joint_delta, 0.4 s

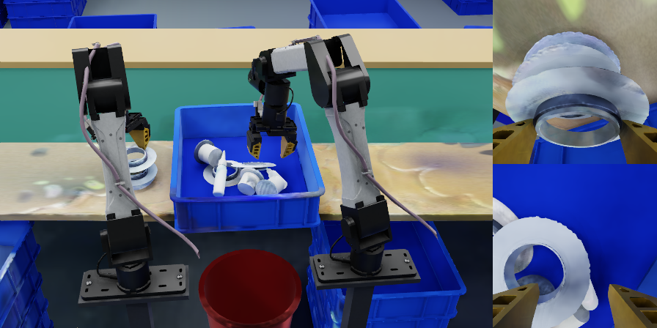R joints 20 120 93 -67 -6 15, 352 -81 62, -10 9 -99, 9 -99 -10, 58. L joints 10 126 103 -79 14 -43, 375 256 67, -17 -26 -95, 81 -58 2, 68. Camera -766 83 857, 80 -8 -59, -9 -100 0

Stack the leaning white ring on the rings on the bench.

R505513456552502507490 L504508474517500505498
